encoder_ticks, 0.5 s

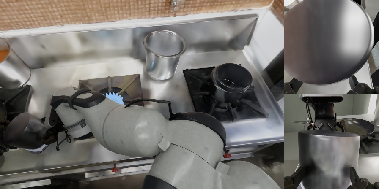R joints 49 48 8 -85 103 147 -128, 412 435 131, -5 91 -42, 100 4 -4, 88. L joints 30 29 21 -116 -43 99 153, 394 543 92, 10 -75 -65, -98 -20 8, 88. Camera 124 10 855, 52 -3 -85, -6 -100 0
2603,2593,2135,1076,3221,3723,588,88,2394,2376,2281,727,1559,3170,3784,88

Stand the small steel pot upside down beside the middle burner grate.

2621,2641,2143,1107,3288,3748,487,88,2400,2365,2257,696,1519,3165,3849,88
